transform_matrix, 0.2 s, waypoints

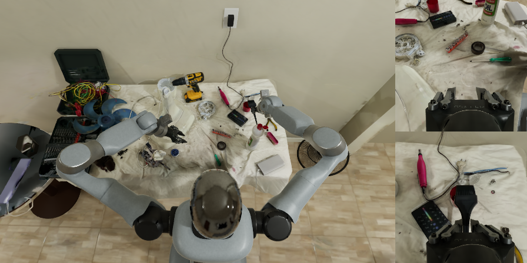R 690 -270 91, 50 7 -86, 13 -99 0, 17. L 474 137 131, 19 -54 -82, -94 -34 1, 42. Camera -160 33 1273, 51 3 -86, 2 -100 -2
right matrix: 0.854 0.134 0.502 0.690 0.116 -0.991 0.066 -0.270 0.506 0.002 -0.862 0.091; gripper: 0.017
left matrix: 0.280 -0.941 0.190 0.474 -0.770 -0.338 -0.541 0.137 0.573 0.005 -0.819 0.131; gripper: 0.042

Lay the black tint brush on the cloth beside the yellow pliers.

right matrix: 0.863 0.117 0.492 0.694 0.100 -0.993 0.061 -0.306 0.496 -0.004 -0.868 0.080; gripper: 0.000
left matrix: 0.279 -0.941 0.190 0.474 -0.770 -0.338 -0.541 0.137 0.573 0.005 -0.819 0.131
